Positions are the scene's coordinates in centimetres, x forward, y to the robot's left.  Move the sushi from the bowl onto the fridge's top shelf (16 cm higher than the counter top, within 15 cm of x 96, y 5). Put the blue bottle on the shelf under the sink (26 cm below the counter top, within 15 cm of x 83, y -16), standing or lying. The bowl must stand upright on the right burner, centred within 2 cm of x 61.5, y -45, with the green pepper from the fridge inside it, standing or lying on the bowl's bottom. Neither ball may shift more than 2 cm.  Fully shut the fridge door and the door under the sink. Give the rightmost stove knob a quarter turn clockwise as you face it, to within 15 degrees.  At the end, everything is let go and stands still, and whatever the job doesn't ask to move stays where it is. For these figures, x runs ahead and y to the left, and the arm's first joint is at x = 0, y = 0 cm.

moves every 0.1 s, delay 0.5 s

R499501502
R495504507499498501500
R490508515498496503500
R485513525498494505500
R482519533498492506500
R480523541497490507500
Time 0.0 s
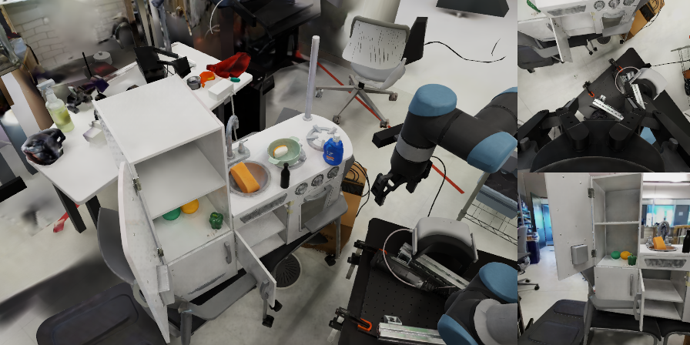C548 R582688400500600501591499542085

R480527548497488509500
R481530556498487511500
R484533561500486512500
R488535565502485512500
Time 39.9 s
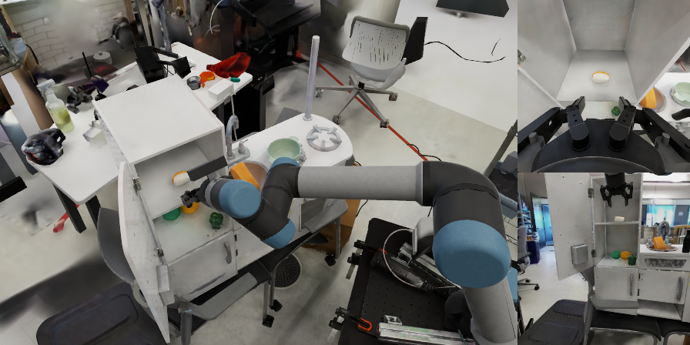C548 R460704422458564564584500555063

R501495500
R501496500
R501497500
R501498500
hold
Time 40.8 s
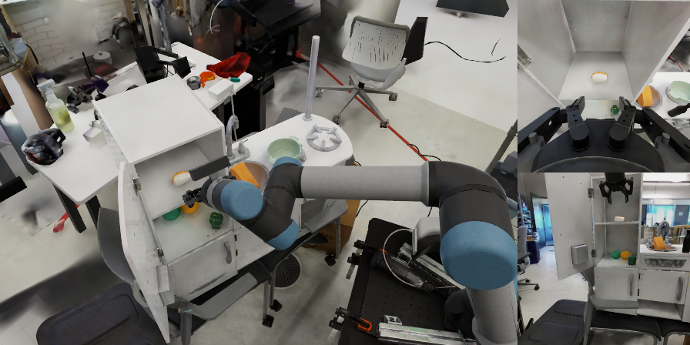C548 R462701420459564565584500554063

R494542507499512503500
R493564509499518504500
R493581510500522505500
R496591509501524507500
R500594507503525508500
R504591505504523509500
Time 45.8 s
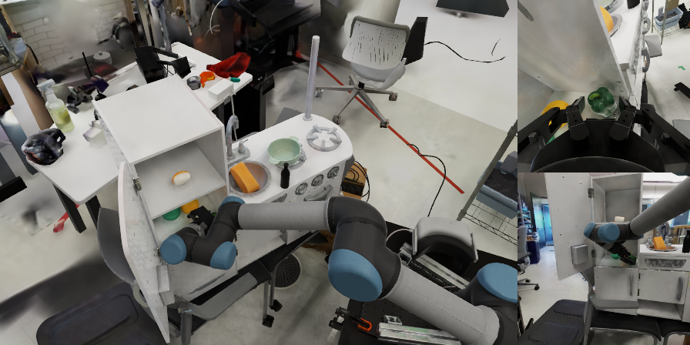C548 R464775448529559576571540442063

R502501501499500500460
R502501501499500500460
R501501501500500500460
hold
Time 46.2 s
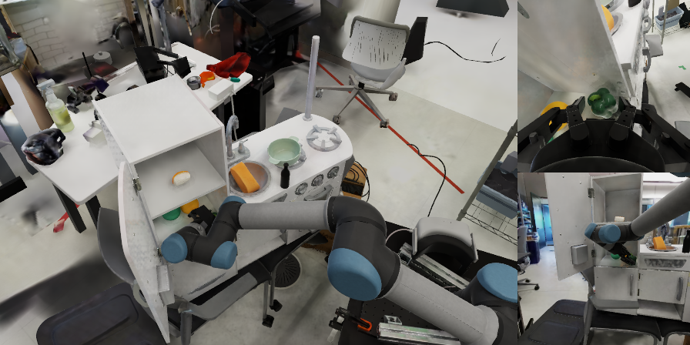C548 R465775449529559576571540442062

hold
hold
hold
R501495495
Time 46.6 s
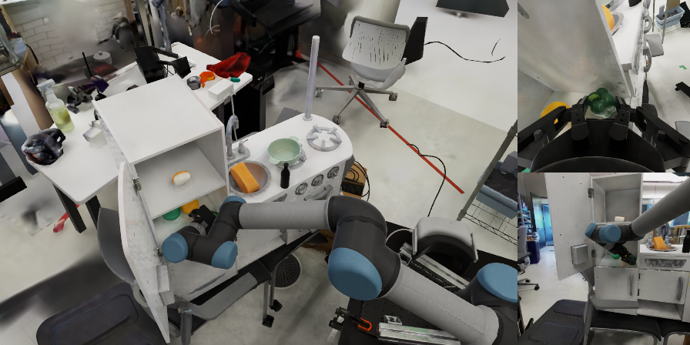C548 R465775449529559576571540442049

R501490491500499499490
R501489490500493497490
R501490492501489496490
R501490493501484494490
R500489493502483494490
R500488492502481493490
R500487492502481494490
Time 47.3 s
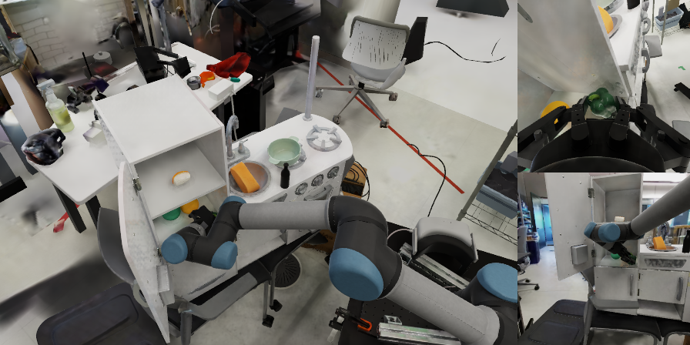C548 R465774447528559576572539443049

R501487492502482494490
R500488493502484495490
R500489494501488496490
R499490495501491497490
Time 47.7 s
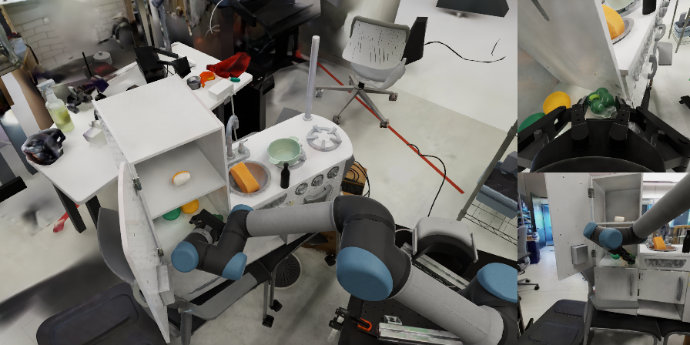C548 R466773444518556581584534458049

R499492497500495499490
R499493499
R499493500
R499493500
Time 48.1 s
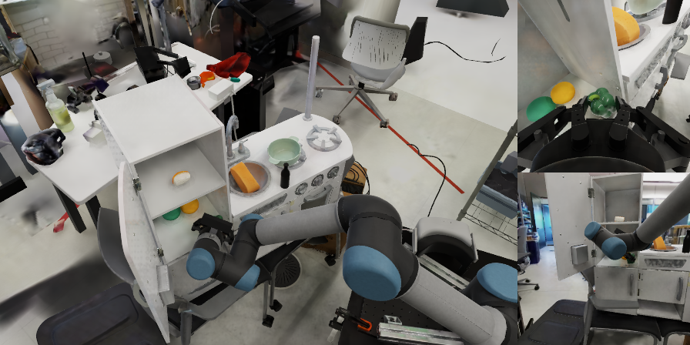C548 R466771442506554584593528476049

R499493500
R499493500
R500495500
R500497500
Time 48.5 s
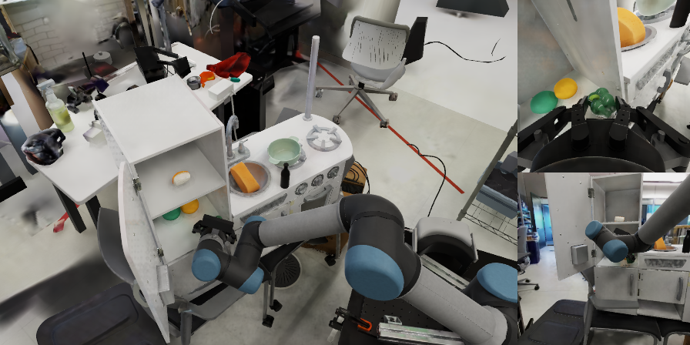C548 R466770441501554584595525484049

hold
hold
hold
R499495494501496500490
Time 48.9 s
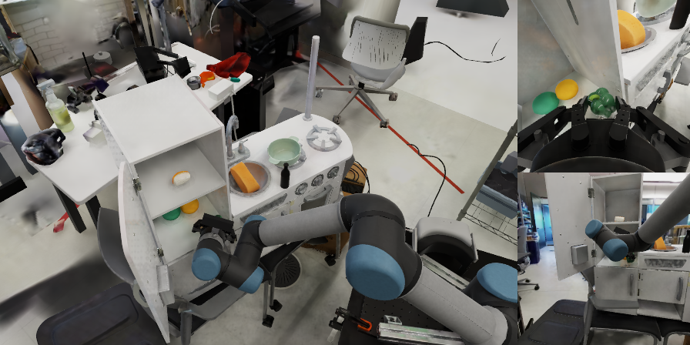C548 R466769441500554584595525484049

R498490488501492500490
R497484479501486499490
R497481474500483499490
R501475471500481499490
R505471471499481499490
R518465478497484498490
